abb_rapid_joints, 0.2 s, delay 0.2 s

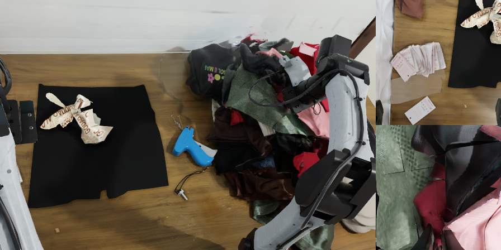R joints -28 95 99 -69 -1 -43, 338 -412 242, 38 -20 -91, 19 -94 28, 9. L joints 14 77 99 -83 7 11, 278 279 313, 49 0 -87, 1 -100 1, 98. Camera -102 201 872, 49 -38 -78, -28 -92 27
T_ROB_R: MoveAbsJ [-28.5,94.6,99.0,-69.2,-0.5,-42.7], vmax, fine, tool0;
T_ROB_R: g_MoveTo 9.3;
T_ROB_L: MoveAbsJ [13.6,77.2,99.2,-83.5,6.6,11.1], vmax, fine, tool0;
T_ROB_L: g_MoveTo 98.2;

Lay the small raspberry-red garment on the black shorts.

T_ROB_R: MoveAbsJ [-24.7,93.8,98.5,-70.1,6.0,-28.7], vmax, fine, tool0;
T_ROB_R: g_MoveTo 0.0;
